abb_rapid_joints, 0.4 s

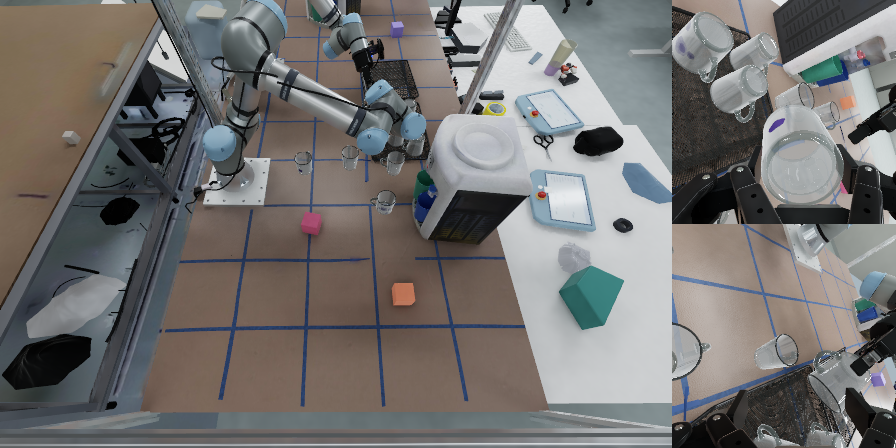R joints 72 -65 85 -70 -51 154, 559 -232 213, -29 77 -57, 27 64 72, 87. L joints -101 -117 -112 -1 43 -24, 575 -68 195, 30 -80 -52, -23 -59 77, 66. Camera 432 -1123 1004, -2 48 -88, 100 0 -2
T_ROB_R: MoveAbsJ [72.1,-65.1,85.3,-69.6,-50.7,154.0], vmax, fine, tool0;
T_ROB_R: g_MoveTo 87.1;
T_ROB_L: MoveAbsJ [-100.7,-117.1,-111.5,-0.6,43.1,-24.2], vmax, fine, tool0;
T_ROB_L: g_MoveTo 66.1;

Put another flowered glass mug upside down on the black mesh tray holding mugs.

T_ROB_R: MoveAbsJ [74.5,-71.2,89.7,-86.6,-62.3,149.3], vmax, fine, tool0;
T_ROB_R: g_MoveTo 87.3;
T_ROB_L: MoveAbsJ [-103.5,-116.1,-101.8,-23.7,55.5,-11.0], vmax, fine, tool0;
T_ROB_L: g_MoveTo 26.2;
